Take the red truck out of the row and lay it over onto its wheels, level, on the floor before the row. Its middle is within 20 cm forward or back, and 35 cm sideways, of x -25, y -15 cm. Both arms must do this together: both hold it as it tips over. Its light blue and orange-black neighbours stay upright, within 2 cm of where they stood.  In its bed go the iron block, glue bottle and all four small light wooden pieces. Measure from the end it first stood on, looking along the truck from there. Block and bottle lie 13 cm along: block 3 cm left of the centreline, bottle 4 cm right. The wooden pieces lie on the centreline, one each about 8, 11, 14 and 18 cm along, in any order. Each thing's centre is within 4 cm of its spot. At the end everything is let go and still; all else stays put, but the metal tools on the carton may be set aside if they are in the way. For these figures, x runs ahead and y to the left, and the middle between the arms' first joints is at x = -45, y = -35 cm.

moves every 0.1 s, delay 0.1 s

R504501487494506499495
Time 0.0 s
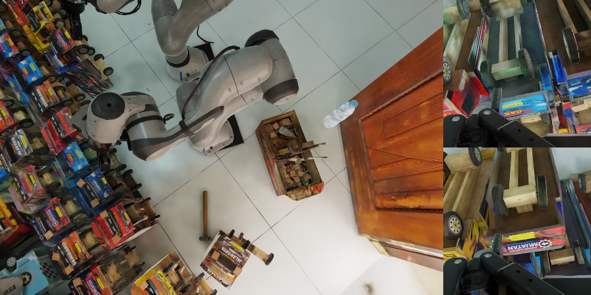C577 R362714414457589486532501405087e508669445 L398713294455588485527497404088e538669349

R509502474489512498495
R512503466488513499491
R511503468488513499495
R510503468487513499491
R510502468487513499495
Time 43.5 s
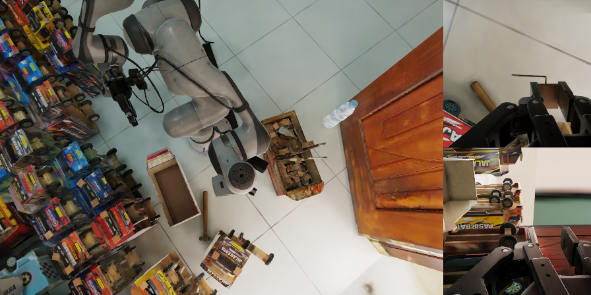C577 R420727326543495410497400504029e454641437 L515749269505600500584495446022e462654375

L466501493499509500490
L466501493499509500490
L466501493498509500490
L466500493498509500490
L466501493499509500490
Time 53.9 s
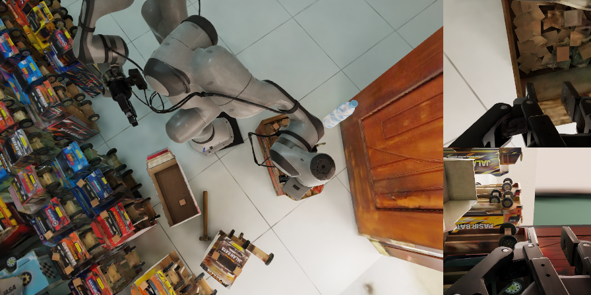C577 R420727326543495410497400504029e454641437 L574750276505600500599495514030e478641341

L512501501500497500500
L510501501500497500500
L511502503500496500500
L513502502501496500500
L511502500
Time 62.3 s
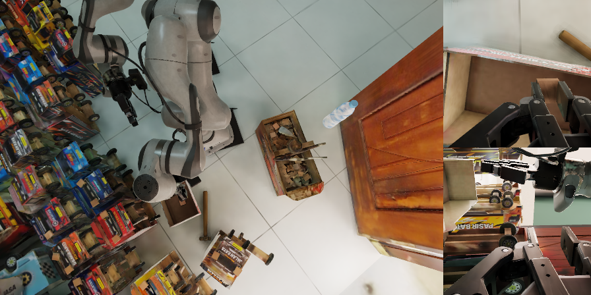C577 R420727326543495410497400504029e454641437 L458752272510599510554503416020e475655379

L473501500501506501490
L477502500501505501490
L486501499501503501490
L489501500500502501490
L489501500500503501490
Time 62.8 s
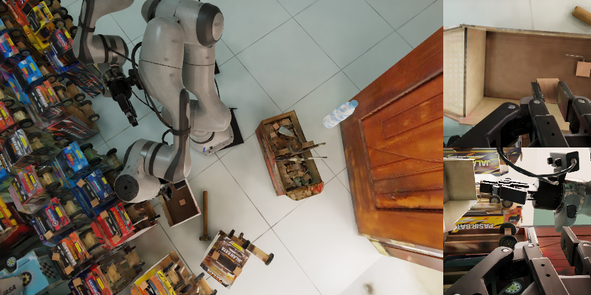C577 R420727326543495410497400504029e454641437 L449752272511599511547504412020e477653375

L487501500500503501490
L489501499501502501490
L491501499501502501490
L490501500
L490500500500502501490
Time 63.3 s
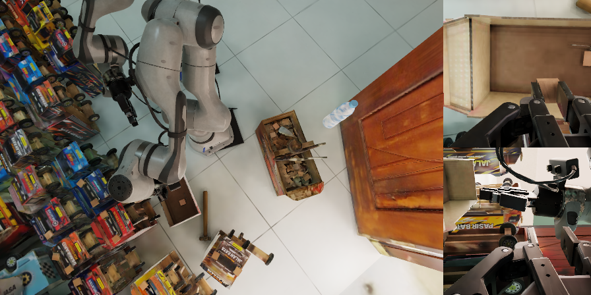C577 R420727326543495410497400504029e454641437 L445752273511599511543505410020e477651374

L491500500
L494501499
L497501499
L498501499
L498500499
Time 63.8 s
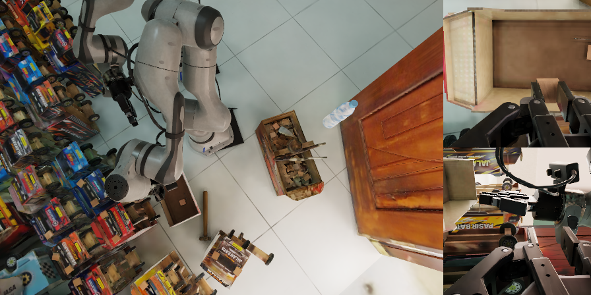C577 R420727326543495410497400504029e454641437 L443752273511599511542505409020e477651373

L498500499
L498500499
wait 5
L501512501
L502525503499500501490
L503533503
L503531503
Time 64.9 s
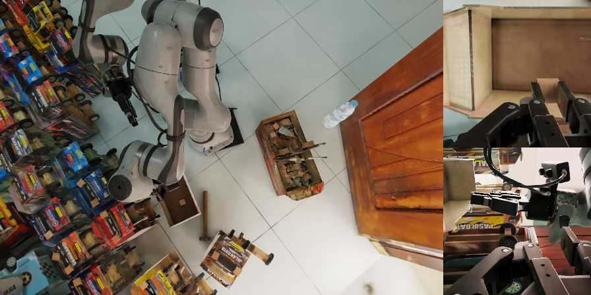C577 R420727326543495410497400504029e454641437 L443761273509599510542505409020e477650370

L502529503
L502530503
L502530503
L502529503
L502528503
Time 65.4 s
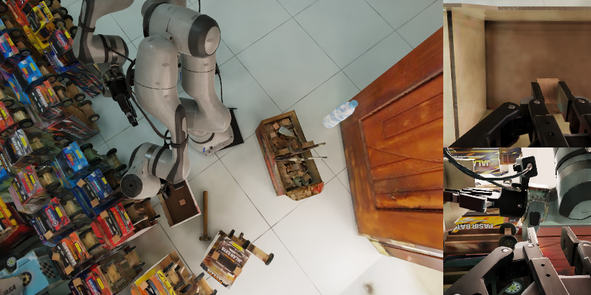C577 R420727326543495410497400504029e454641437 L445776275509599510542505409020e475646363

L502528502
L502521501
L501515501
L501507501
L501505501
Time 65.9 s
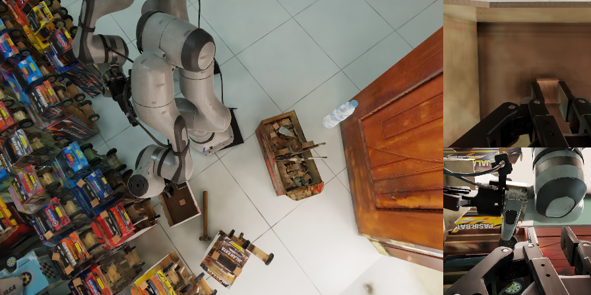C577 R420727326543495410497400504029e454641437 L445785276509599510542505409020e472643354

L501503500500500500514
L501502500500500500510
L501500500500500500510
hold
L500494499
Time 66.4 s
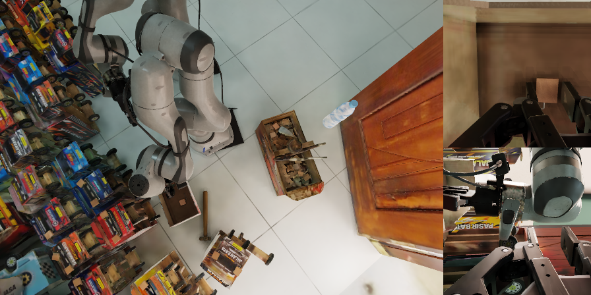C577 R420727326543495410497400504029e454641437 L445786276509599510542505409030e472643354

L499489499
L498471498e503510533
L497458497e505515542
L496447497
L496447497
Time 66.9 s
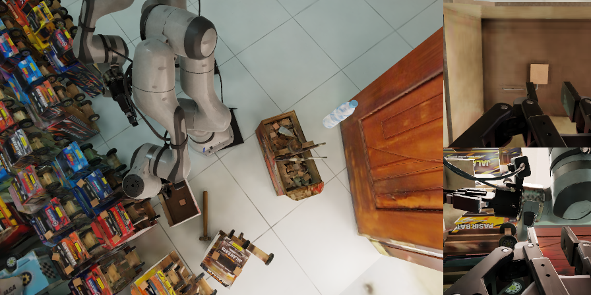C577 R420727326543495410497400504029e454641437 L444773274509599509542505409030e474647364

L497447496
L498446495
L500468498
L502491500
L502505501
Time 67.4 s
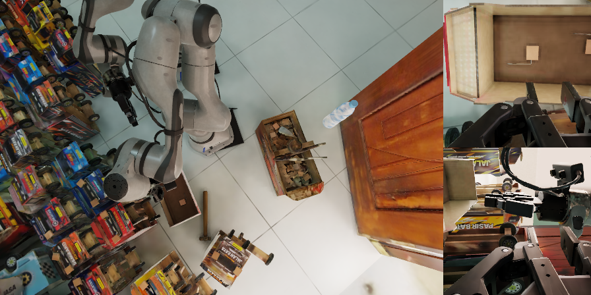C577 R420727326543495410497400504029e454641437 L442751273509599510542506409030e476652375

hold
hold
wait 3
L504499497500498500500e499500500
L516496490500494500500e496499497
L534492479500488500500e491497493
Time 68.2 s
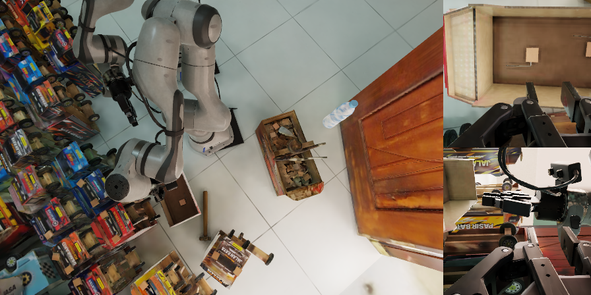C577 R420727326543495410497400504029e454641437 L443751272509599510544505411030e475652374

L553489472500483501500e488494489
L570488471500478501500e486493485
L588487476500474500500e486493483
L603487487500470499500e487493482
L614488503500467499500e489493481
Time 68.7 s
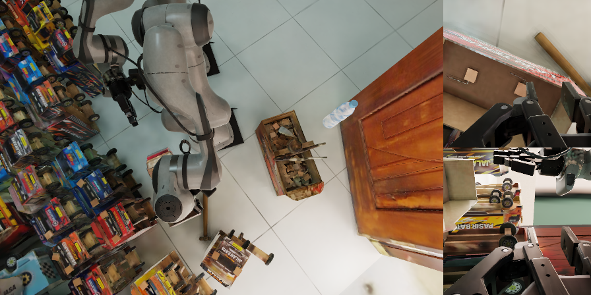C577 R420727326543495410497400504029e454641437 L478745259504599512576504436030e469649368

L620491523501466499500e490494482
L620493545502465498500e491494482
L612496565503465498500e493495483
L598498582503466499500e495496487
L581501594503468499500e496497489
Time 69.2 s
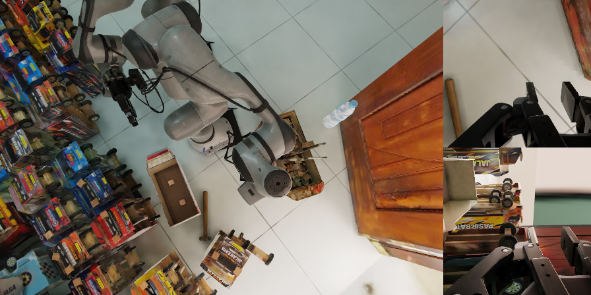C577 R420727326543495410497400504029e454641437 L544741286497599515600503504030e463646359

L562502597504470499500e496498490
L542504592504474500500e497498492
L527503579503479500500e498498493
L516503560503485500500e499499495
L507502535502492500500e499499497
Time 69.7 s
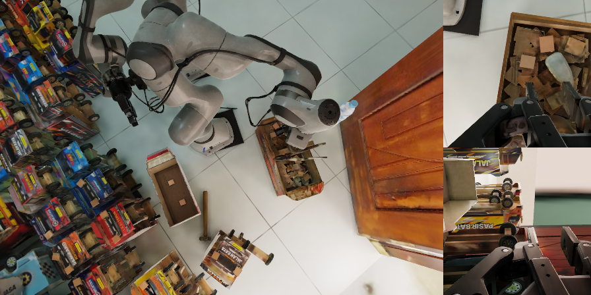C577 R420727326543495410497400504029e454641437 L565742330490598517588500547030e461646356

L502502511e502499498
hold
hold
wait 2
L500512502
L500524504500501500500
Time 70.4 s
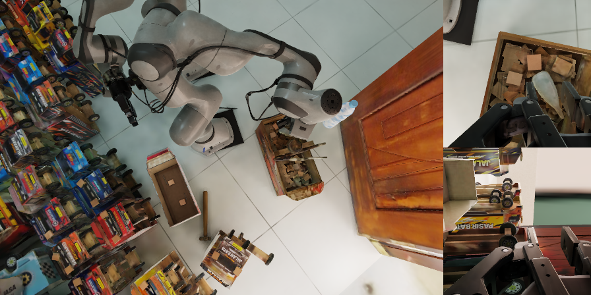C577 R420727326543495410497400504029e454641437 L565743333490598518587500549030e461645355

L499532505
L499530505500502499500
L498527505
L498529505
L498530506
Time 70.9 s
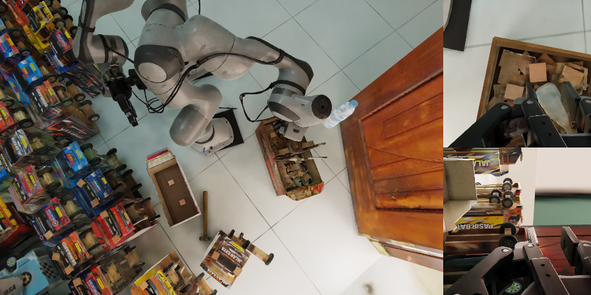C577 R420727326543495410497400504029e454641437 L564758335490598519588500547030e465644353

L499529506
L498527505
L498525505
L499518504
L500513503
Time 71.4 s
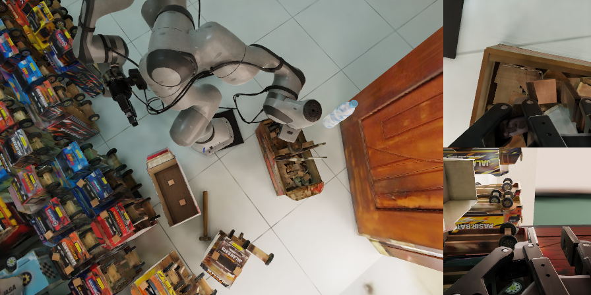C577 R420727326543495410497400504029e454641437 L563771338490598519588500547030e471643350

L500507501
L499506501
L500502501500500500470
L500501501500500500470
L500501501500500500473
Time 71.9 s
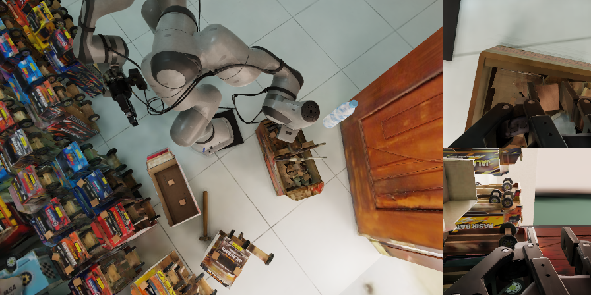C577 R420727326543495410497400504029e454641437 L563774339490598519588500547022e473642349

L500501501500500500479
L500497500500500500479
L501492499500500500479
L502473495
L503457491
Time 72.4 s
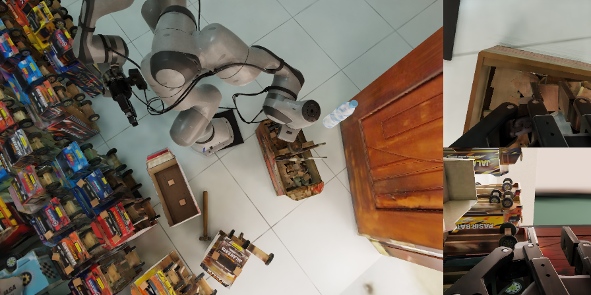C577 R420727326543495410497400504029e454641437 L563772338490598519588500547022e472643350

L503450490
L503454491
L503456490
L503454490
L501472494
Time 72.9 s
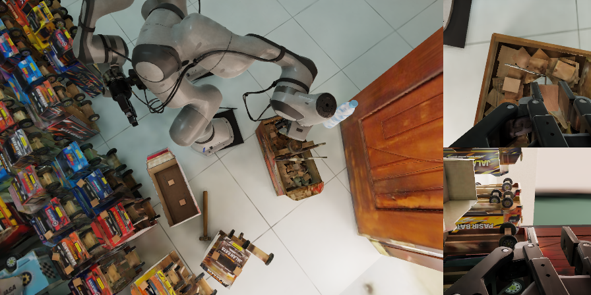C577 R420727326543495410497400504029e454641437 L566745334491598519588499548022e463645354

L499492498
L498505499
hold
hold
hold
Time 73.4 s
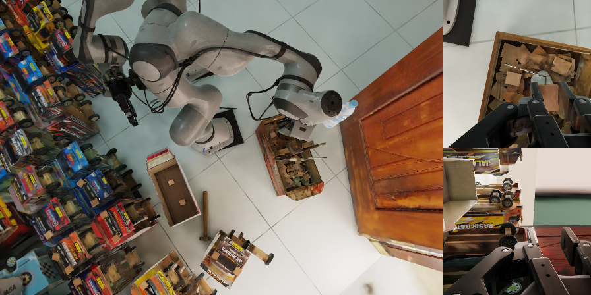C577 R420727326543495410497400504029e454641437 L566743333490598519588500547022e462645355

L499499491499502500490e500500501
L494498467498509500490e500501502
L485497434497517499490e501501505
L469497408496524499490e501502507
L449497395495530500490e501503510
L425498393495535501490e501504513
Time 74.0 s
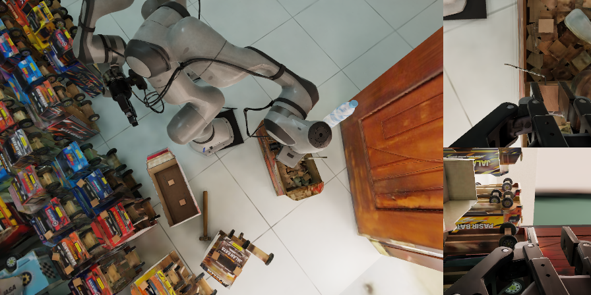C577 R420727326543495410497400504029e454641437 L553742297497599515599501512022e463646358

L403501400495538501490e502506516
L384504417496539501490e503507520
L374508441497539501490e505509523
L371511466498538500490e508510525
L378514490498536500490e510511526
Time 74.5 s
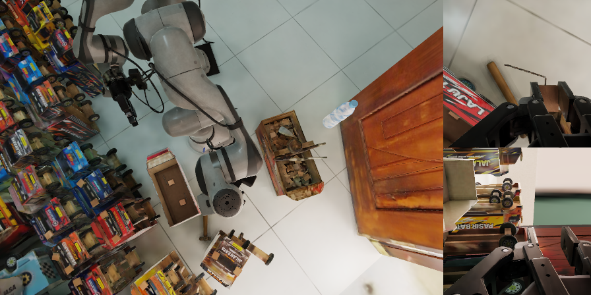C577 R420727326543495410497400504029e454641437 L500744260503600509585502448022e465649366

L391516509498533500490e513512526
L410516521499528500490e514511523
L432515525499523500490e514509517
L453512522500517500490e511507512
L475508514500509500490e506504507
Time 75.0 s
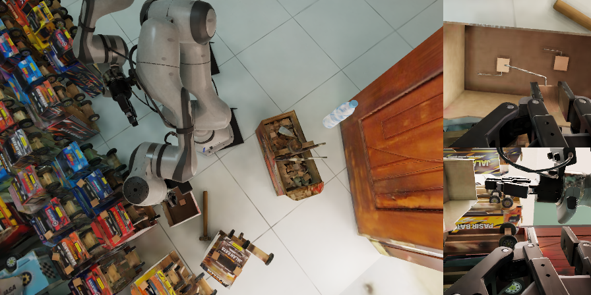C577 R420727326543495410497400504029e454641437 L449751268507600504543500410022e472654377

L492504505e501501502
hold
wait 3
L501512501
L502525501500501500490
L502533501
